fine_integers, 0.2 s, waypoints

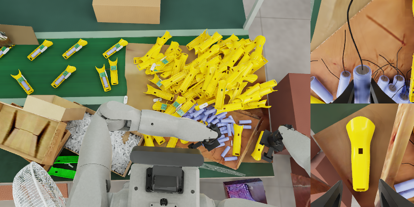R 353 -511 91, 0 0 -100, 41 91 0, 45. L 354 -225 60, 5 -9 -99, 84 54 -1, 18. Camera 30 24 1391, 36 2 -93, 6 -100 0
35349,-51089,9054,6537,30690,-11,4478,35358,-22454,6023,14707,26756,-870,1772

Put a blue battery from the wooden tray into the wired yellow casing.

35356,-51076,9048,6534,30690,-8,4612,39166,-17871,9547,13627,26893,-585,388
